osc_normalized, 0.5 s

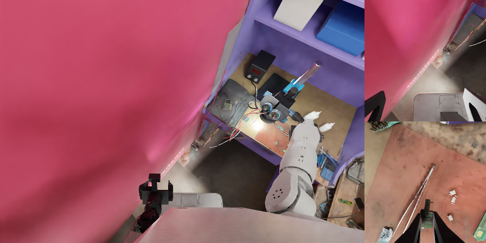R 457 -555 37, 6 -28 -96, -97 20 -13, 14. L 214 162 161, 65 0 -76, 0 -100 0, 89. Base. Camera 162 60 992, 38 0 -92, 1 -100 0

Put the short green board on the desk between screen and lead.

[-0.243, -0.178, 0.172, -0.036, -0.081, -0.021, 0.77, 0.000, 0.000, 0.000, 0.000, 0.000, 0.000, -0.98, 0.000, 0.000, 0.000]
